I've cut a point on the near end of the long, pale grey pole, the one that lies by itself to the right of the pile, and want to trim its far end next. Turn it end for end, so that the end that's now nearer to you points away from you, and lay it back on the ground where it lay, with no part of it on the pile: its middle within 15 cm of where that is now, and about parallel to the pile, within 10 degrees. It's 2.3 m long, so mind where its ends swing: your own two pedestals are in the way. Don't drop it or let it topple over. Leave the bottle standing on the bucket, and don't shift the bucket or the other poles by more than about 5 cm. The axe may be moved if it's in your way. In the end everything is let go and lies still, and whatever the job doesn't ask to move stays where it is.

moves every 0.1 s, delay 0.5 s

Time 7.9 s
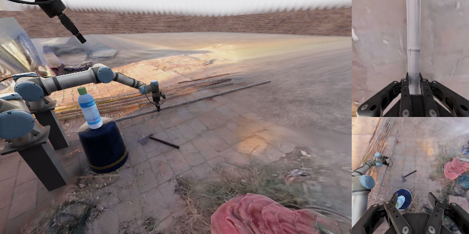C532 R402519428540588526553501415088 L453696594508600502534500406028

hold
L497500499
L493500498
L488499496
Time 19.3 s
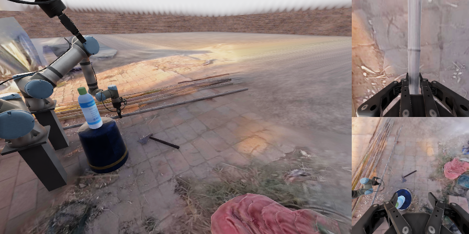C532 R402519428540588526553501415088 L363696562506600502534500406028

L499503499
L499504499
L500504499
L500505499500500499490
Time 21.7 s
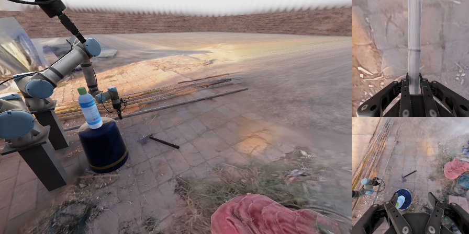C532 R402519428540588526553501415088 L363700562507600503534500406028

L500501499500500500516
hold
hold
L499501499
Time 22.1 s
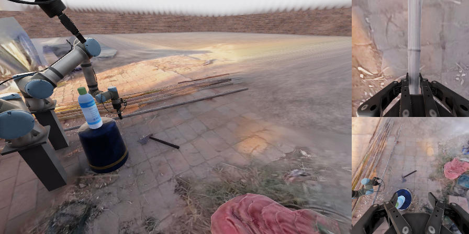C532 R402519428540588526553501415088 L363700562507600503534500406032

L499501498
L499501499
hold
hold
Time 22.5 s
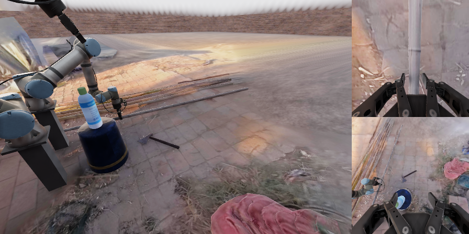C532 R402519428540588526553501415088 L363700562507600503534501406052

hold
L500494499500500500513
L500486499500500500513
L505467502500500500525
L511453504500500500514
L523446509500500500520
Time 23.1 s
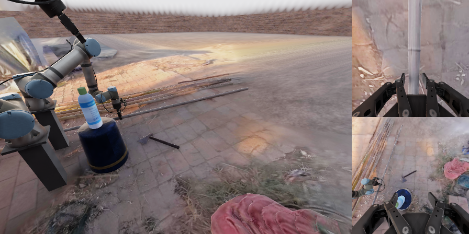C532 R402519428540588526553501415088 L363700562507600503534500406052

L531448511500500500509
L524468509500500500508
L510485504
hold
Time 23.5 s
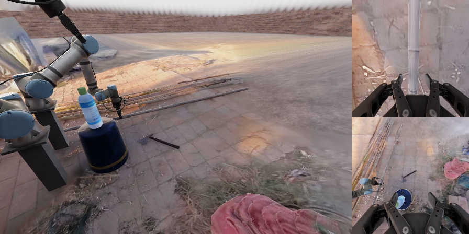C532 R402519428540588526553501415088 L363692562507600503534500406073

hold
L502500502
L509502507
L519503514
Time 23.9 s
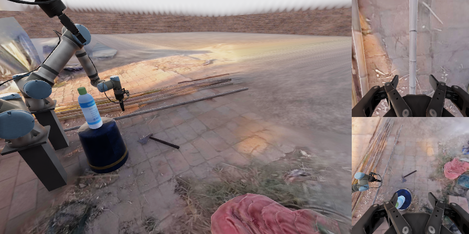C532 R402519428540588526553501415088 L372677565507600503534500406087

L529506520
L538507525
L546508529
L553506531
L557505531
L561503530
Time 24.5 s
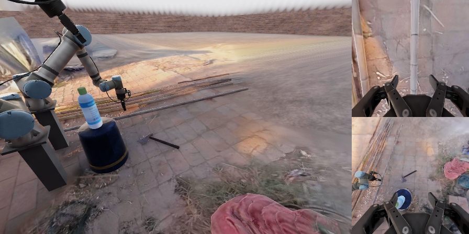C532 R402519428540588526553501415088 L376677569507600503534500406087

L564501528
L565498525
L564496521
L562494516
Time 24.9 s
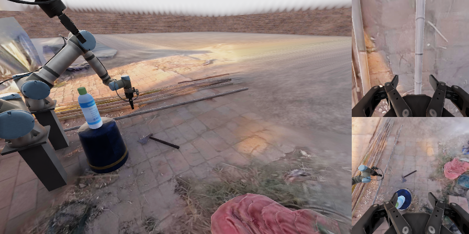C532 R402519428540588526553501415088 L394679580507600503534500406087

L559492511
L554490507
L548490504500501500500
L542490501
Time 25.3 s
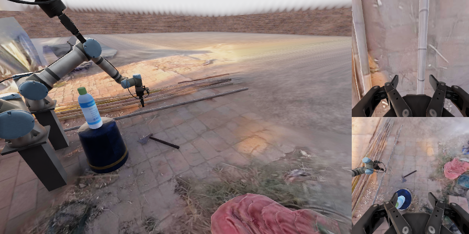C532 R402519428540588526553501415088 L417679590507600503534500406087

L536491498
L528492496
L520495496
L512498497
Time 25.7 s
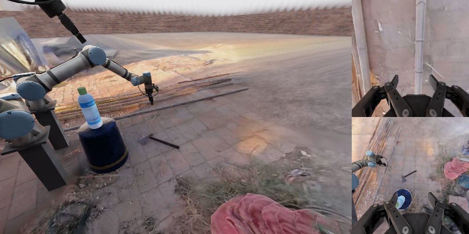C532 R402519428540588526553501415088 L439675595507600503534500406087

L505500498
L501501499
hold
hold
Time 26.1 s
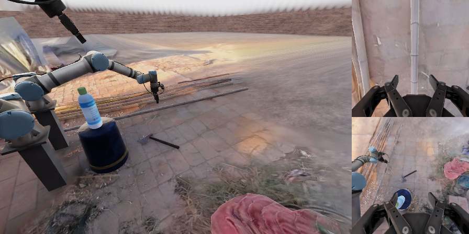C532 R402519428540588526553501415088 L451671594507600503534500406087

hold
hold
hold
hold
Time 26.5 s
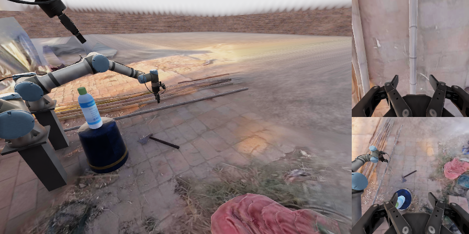C532 R402519428540588526553501415088 L453670594507600503534500406087

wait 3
L500507500499500500488
L501513500499500500488
L501517500500500500490
L500516502
L500514502
L501514501500501500487
L501515501500501500487
L501516501500501500489
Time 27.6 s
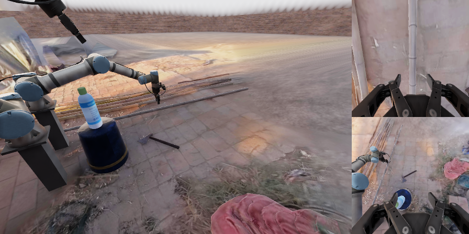C532 R402519428540588526553501415088 L453673594507600502534500406075

L500516500
L500514500
L500513500
L501508501
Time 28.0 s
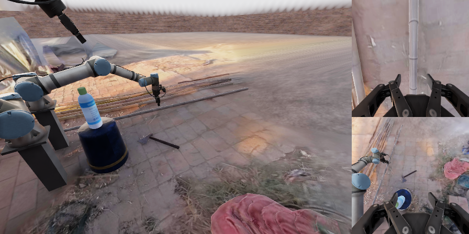C532 R402519428540588526553501415088 L454679594507600502533500406068

L501508501500500500490
L501508501500500500490
L500510500500500500491
L500509500
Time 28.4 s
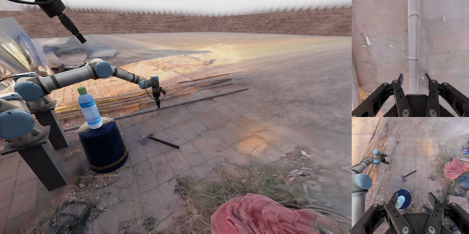C532 R402519428540588526553501415088 L453685594506600502533500406063

L500508500
L500507500
L500506500
L500505501
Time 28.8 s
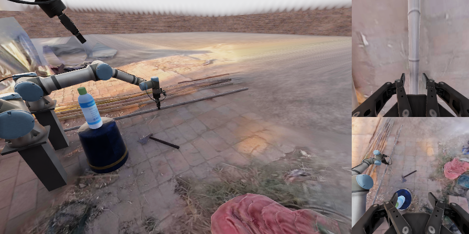C532 R402519428540588526553501415088 L454688594506600502533500406053

L501505501
L500505501
L500505500
L500503500
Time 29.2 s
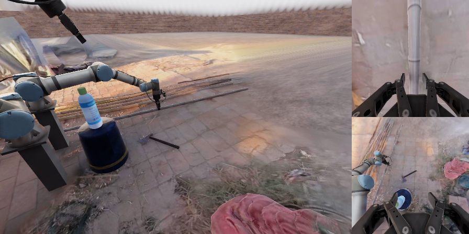C532 R402519428540588526553501415088 L454691594506600502533500406053

L500501500500500500460
L500498500500500500460
L500498500500500500460
L500497500500500500466
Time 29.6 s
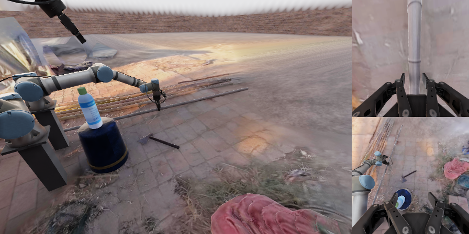C532 R402519428540588526553501415088 L454692594507600502533500406053

L500495502500500500473
L500494502500500500473
L500493502500500500473
L501491502
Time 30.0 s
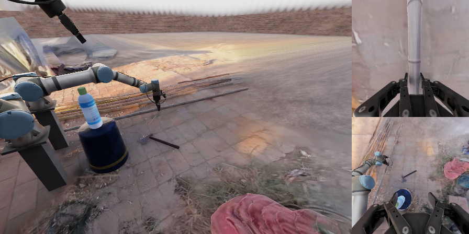C532 R402519428540588526553501415088 L454693594506600502533500406031

L502490502
L502489503
L502491503
L502492503
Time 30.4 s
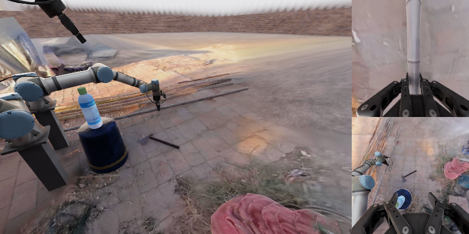C532 R402519428540588526553501415088 L453693594506600502533500406027

L501495502
L501495502
L501496502
L502496502
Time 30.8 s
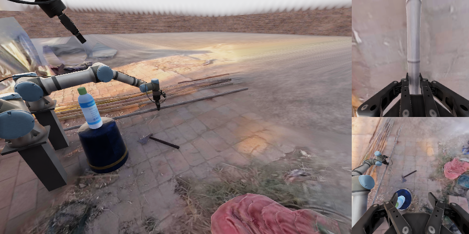C532 R402519428540588526553501415088 L453692594506600502533500406027

L502496502
L501497502
L501498501
L501498501
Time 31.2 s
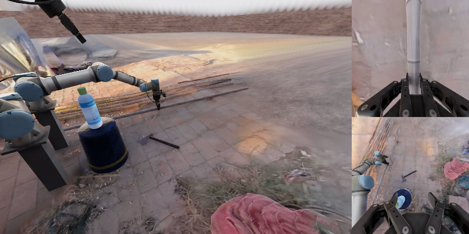C532 R402519428540588526553501415088 L453691594506600502533500406027

L501495501
L501492501
L500483502501500499490
L500477502
L498467503501500498490
L497461504501500497490
L492451506501500497490
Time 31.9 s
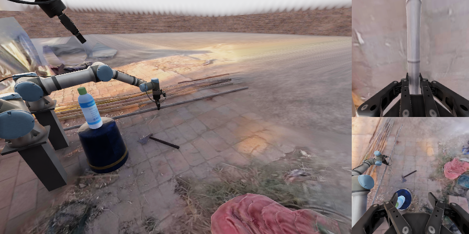C532 R402519428540588526553501415088 L453690594506600502533500406027

L491445507501500496490
L486439509501500496490
L484438510501499496490
L481436512502499496490
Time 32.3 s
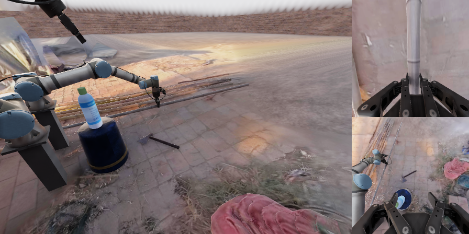C532 R402519428540588526553501415088 L453682594507600503533500406027

L481436512502498496490
L479436512502499495490
L478437512502498495490
L476438512502499495490
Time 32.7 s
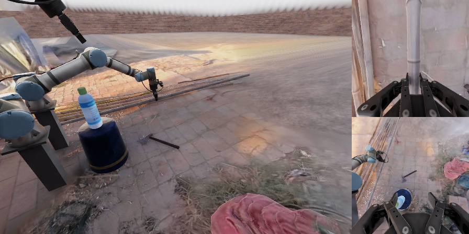C532 R402519428540588526553501415088 L449662597512599504533500406027

L476438512502498495490
L476439513502498495490
L475439513502498495490
L474440513502498495490
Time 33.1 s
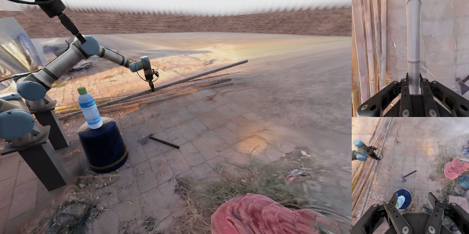C532 R402519428540588526553501415088 L441640601517598506535500406027

L473439512502498495490
L473440512502497495490
L473440512502497495490
L472441512503497495490
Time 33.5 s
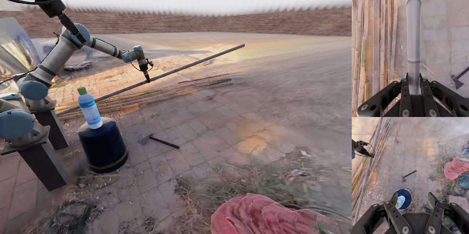C532 R402519428540588526553501415088 L432618605522597509537500407027

L472441512503497495490
L471441512503497495490
L472441512502497494490
L471441512503497494490
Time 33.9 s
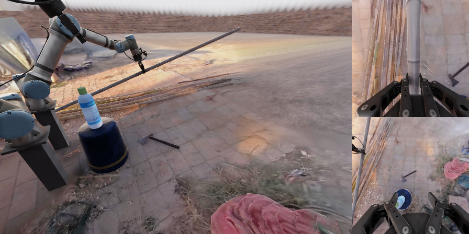C532 R402519428540588526553501415088 L422596610528595512540500408027

L471441511503497494490
L470441511503496495490
L470441511503496495490
L471440512503496494490
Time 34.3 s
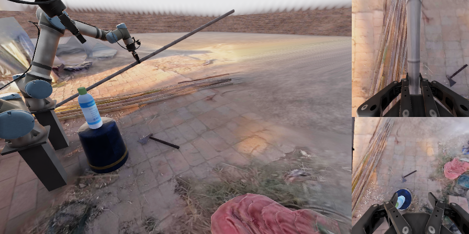C532 R402519428540588526553501415088 L412574614533593516544500410027

L471439512504496493490
L471439511504496493490
L470440510504495494490
L470440510504495494490
